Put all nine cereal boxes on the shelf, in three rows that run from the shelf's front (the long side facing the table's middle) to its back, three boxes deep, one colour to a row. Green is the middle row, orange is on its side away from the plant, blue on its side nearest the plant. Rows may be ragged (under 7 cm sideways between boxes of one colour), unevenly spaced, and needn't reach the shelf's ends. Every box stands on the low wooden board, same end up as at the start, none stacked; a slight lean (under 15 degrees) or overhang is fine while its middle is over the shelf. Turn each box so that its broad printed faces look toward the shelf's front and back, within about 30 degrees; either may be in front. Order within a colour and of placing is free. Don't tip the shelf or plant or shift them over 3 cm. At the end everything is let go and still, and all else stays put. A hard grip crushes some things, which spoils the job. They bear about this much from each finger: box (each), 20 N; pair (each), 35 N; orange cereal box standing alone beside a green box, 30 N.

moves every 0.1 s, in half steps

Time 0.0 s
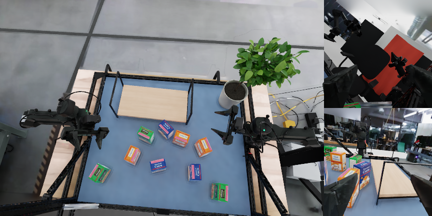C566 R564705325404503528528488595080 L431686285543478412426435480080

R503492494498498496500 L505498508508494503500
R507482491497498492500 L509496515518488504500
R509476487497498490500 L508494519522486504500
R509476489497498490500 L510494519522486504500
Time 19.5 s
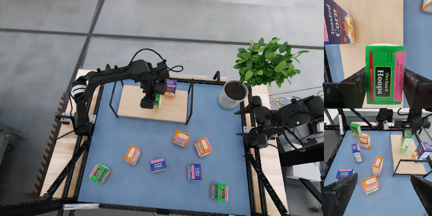C566 R575669309419559508509499600080 L491714358517599498484500401040

L488500587500486500500
L495502534
L499500508
hold
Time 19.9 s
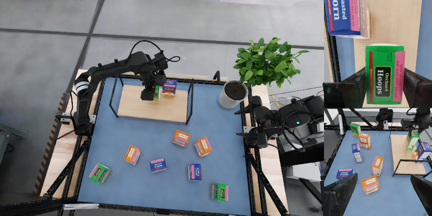C566 R575669309419559508509499600080 L490714369517599499490500401040

hold
hold
L501502512
L502506522
L501506530
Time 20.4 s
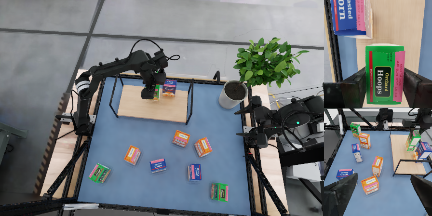C566 R575669309419559508509499600080 L490714372517599499490500401040

L502506526
L502506524
L502510526
L502506526
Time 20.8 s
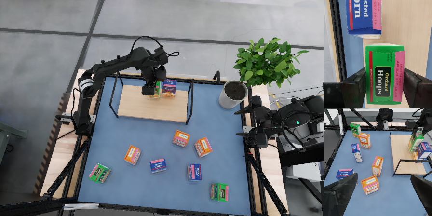C566 R575669309419559508509499600080 L491716378517599499490500401040

L504506526
L502508528
L502508528
L501510514
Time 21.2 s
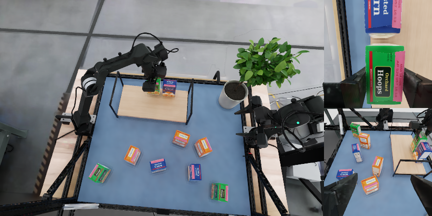C566 R575669309419559508509499600080 L491717383517599498490500401040

L502514504
L500516498
L500512498
L500508500
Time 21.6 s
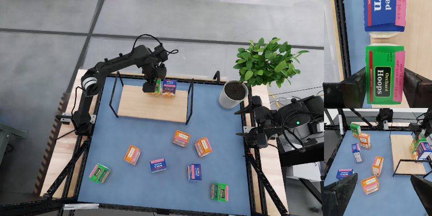C566 R575669309419559508509499600080 L491720383517599498490500401040

L500504500
L500502498502500500514
L500500500500498500513
L500488500500500500509
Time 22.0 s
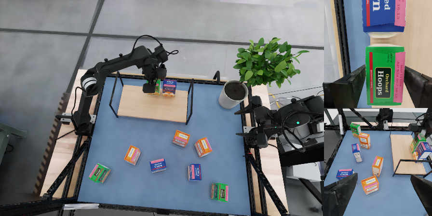C566 R575669309419559508509499600080 L491720383517599499489501401052

L500474500502500496500
L498470498
L498470500502500496500
L500472500
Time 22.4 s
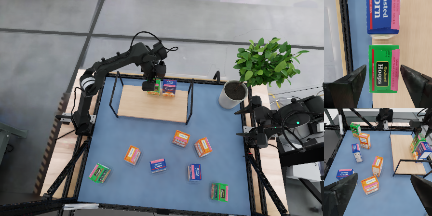C566 R575669309419559508509499600080 L491714383519598500490502401052

L500474500505500494509
L500472500505500494509
L500472500505500494506
L500472500505500494500
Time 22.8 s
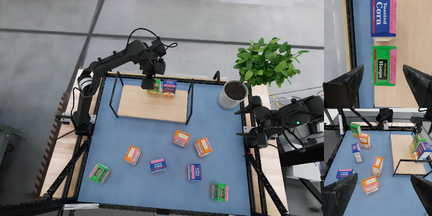C566 R575669309420559508509499600080 L491708383524597503490505401060

L500470500505500492500
L498472500505498492500
L500472500505498492500
L500486498
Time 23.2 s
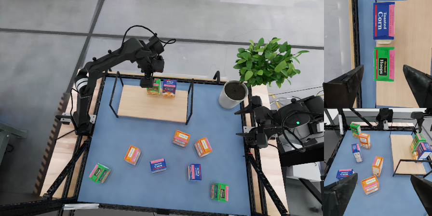C566 R575669309420559508509499600080 L491703383528596506490509401060

L500496500
hold
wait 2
L503502488500506502500
L512506459500522502500
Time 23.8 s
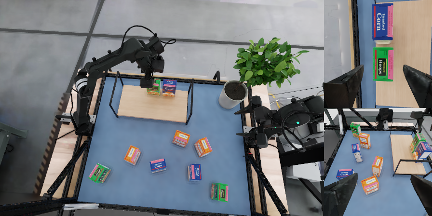C566 R575669309420559508509499600080 L492703382528596506490509401060

L522512414498544504500
L523522372497562506500
L520526339497578506500
L504532314497592506500
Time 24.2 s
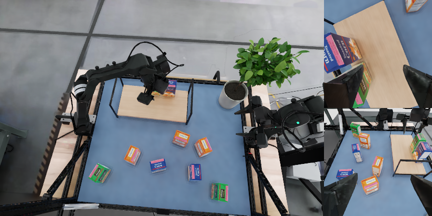C566 R575669309420559508509499600080 L496707354524597491445506417060

L485532300497600506500
L462534296495604506500
L441534306494604503500
L423532321492602503500
